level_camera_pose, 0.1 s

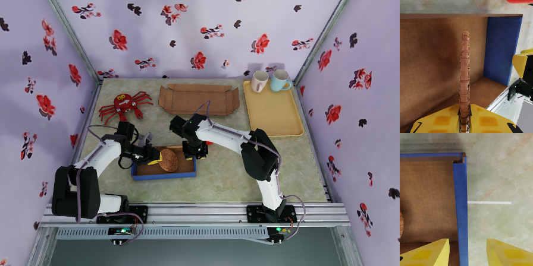R -8 873 400, 1 100 -2, 100 -1 7, 31. L -162 864 384, 74 67 6, 67 -74 5, 6. Camera 949, 1 86 51, 100 -1 0
R498718350501600498600499507031 L459716346574567506567426505006

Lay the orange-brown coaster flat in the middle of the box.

R497726350501600499600499507032 L459719347573568505568427506024
